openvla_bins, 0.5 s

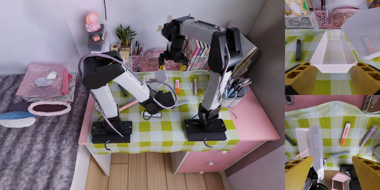R 156 -143 868, -5 65 76, 100 1 5, 91. L 43 -13 876, -1 -40 92, 100 -1 1, 65. Camera 743, 0 -63 -77

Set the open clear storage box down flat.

129 128 128 128 128 128 249 127 128 128 128 128 127 65
